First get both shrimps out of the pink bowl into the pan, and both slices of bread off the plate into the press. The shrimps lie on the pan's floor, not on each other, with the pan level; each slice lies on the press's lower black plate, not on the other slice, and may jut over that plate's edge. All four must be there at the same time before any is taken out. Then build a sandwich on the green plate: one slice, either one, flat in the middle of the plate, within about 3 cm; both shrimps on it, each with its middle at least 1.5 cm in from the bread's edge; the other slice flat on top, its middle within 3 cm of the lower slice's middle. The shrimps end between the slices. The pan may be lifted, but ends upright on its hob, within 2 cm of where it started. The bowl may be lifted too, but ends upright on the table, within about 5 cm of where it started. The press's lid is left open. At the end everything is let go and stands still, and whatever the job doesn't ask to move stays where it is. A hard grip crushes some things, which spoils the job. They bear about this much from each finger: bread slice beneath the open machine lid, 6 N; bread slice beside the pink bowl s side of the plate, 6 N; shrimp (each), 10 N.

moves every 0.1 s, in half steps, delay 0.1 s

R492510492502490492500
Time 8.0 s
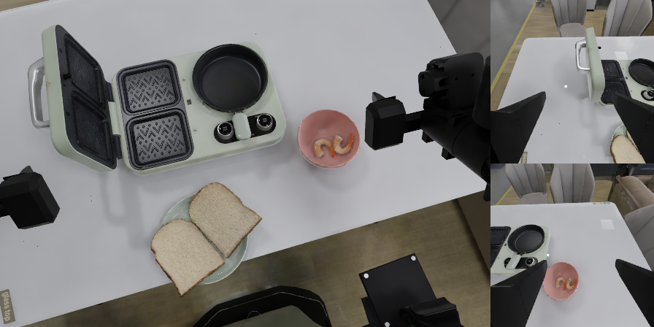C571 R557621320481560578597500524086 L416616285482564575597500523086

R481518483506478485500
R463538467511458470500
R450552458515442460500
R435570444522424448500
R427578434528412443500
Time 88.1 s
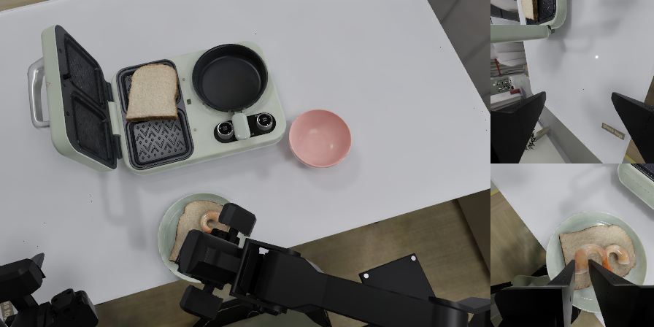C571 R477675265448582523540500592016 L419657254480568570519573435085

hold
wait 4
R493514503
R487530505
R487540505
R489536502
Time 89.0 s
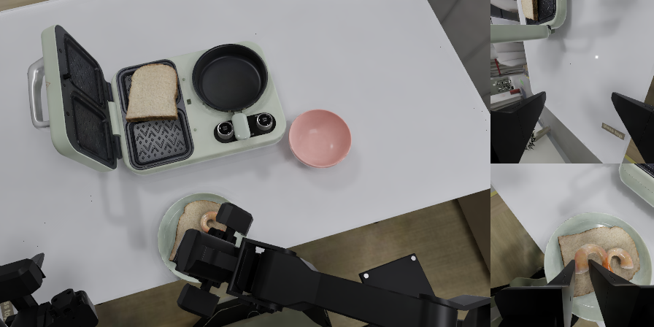C571 R475678266448582523540500591016 L419657254480568570519573435085

R493530503
R496528501
R498516500
R498506500
hold
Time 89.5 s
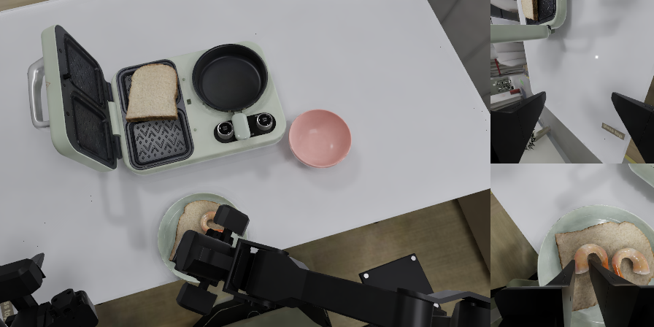C571 R474684267448582523540500591016 L419657254480568570519573435085

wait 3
R500500500500500500510
R502500500500500500510
R500500500500500500505
hold
hold
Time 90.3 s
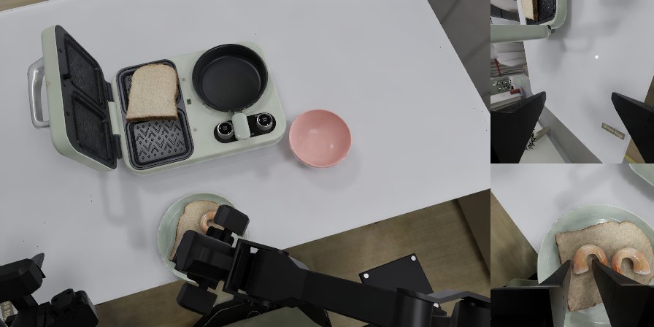C571 R474684267448582523540500591025 L419657254480568570519573435085

hold
hold
hold
R509482498 L509500512502496490475
R516462493 L521502523504492482475
R543450516500508502540 L539498544510480465488
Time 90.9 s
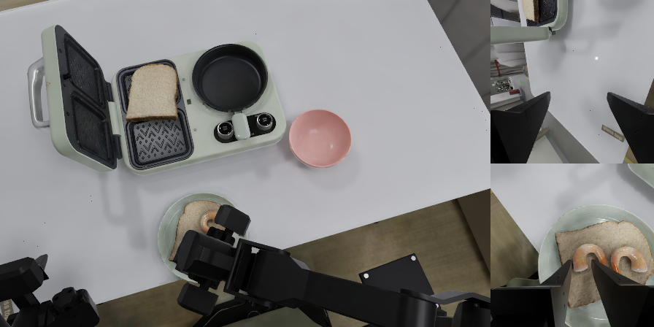C571 R475682266448582523540500591025 L421657256482568571522573435063

R567448540500514502540 L554498560513472454509
R591450568500524500540 L574498579514460438500
R603452579502530500525 L584498589517452428500
R607454587502534500511 L590498599516442422500
R607454587501534502500 L589496601515438419500
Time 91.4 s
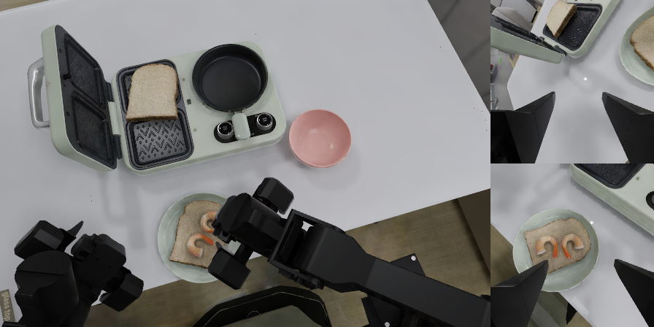C571 R494669280452581533556500583084 L438657274490567574572556459061

R607452587500536502500 L584498606513440425500
R607452587501538502500 L573500609512440429500
R607452587502538500500 L554504613510452447500
R607452587502538500500 L535504613509460461500
R597456578502534500500 L516506619505472477500
